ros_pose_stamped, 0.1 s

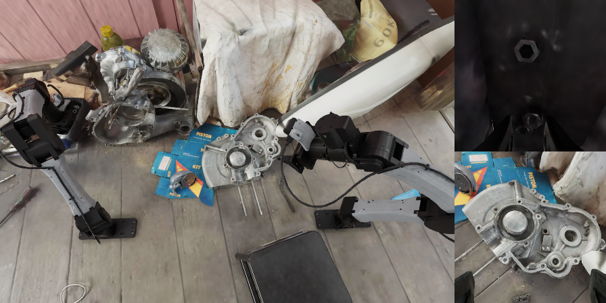R 165 -183 301, 45 57 -69, 86 -50 14, 85. L 426 679 32, 4 13 -99, -5 -99 -13, 25. Camera -156 15 936, 44 -3 -90, -4 -100 1
right_pose: {position: {x: 0.1653, y: -0.1828, z: 0.3011}, orientation: {x: -0.782, y: -0.482, z: -0.370, w: 0.137}}
right_gripper: {position: 0.0852}
left_pose: {position: {x: 0.4257, y: 0.6794, z: 0.0315}, orientation: {x: -0.998, y: 0.025, z: -0.018, w: 0.064}}
left_gripper: {position: 0.0254}

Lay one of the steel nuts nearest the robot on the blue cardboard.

right_pose: {position: {x: 0.1653, y: -0.1826, z: 0.3009}, orientation: {x: -0.782, y: -0.482, z: -0.370, w: 0.137}}
right_gripper: {position: 0.0850}
left_pose: {position: {x: 0.4162, y: 0.6801, z: 0.0067}, orientation: {x: -0.997, y: 0.023, z: 0.017, w: 0.066}}
left_gripper: {position: 0.0250}
